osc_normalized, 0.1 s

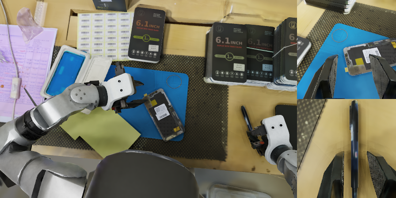R 202 -269 21, 48 26 -84, 47 -88 -1, 27. L 230 53 93, 36 -75 -55, -90 -44 1, 39. Camera 110 13 690, 18 4 -98, 21 -98 0

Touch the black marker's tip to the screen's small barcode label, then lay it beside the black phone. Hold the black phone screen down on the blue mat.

[-0.005, -0.002, 0.107, 0.003, 0.007, 0.003, 0.09, 0.000, 0.000, 0.000, 0.000, 0.000, 0.000, 0.04]
